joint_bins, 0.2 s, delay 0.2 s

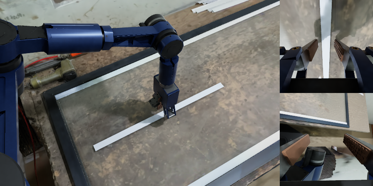R joints -82 78 148 -105 149 -37, 237 -501 324, 55 7 -83, 51 -81 28, 75. L joints 8 55 -84 88 -69 -4, 398 209 29, 0 0 -100, 85 53 0, 41. Camera 9 241 754, 54 7 -84, 7 -100 -4

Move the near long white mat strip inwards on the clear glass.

128 128 128 128 128 128 254 119 143 128 126 124 113 2
